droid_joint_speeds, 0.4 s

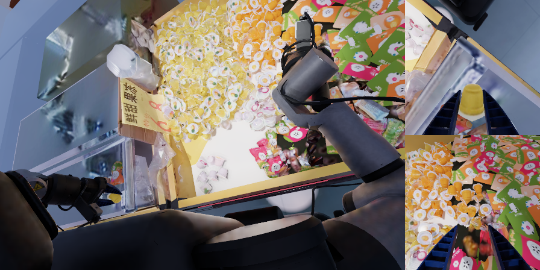R joints -13 -34 10 -99 175 -58 134, 496 -364 213, 70 -22 -68, -33 -94 -4, 51. L joints -34 113 -53 -125 -80 -59 26, 206 387 309, -12 -5 -99, -63 77 4, 35. Camera 75 -272 853, 37 41 -84, -17 -86 -49

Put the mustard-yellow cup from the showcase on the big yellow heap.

[0.00, 0.00, 0.00, 0.00, 0.00, 0.00, 0.00, 0.49, -0.07, 0.13, 0.06, -0.01, 0.19, -0.09, 0.10, 0.82]
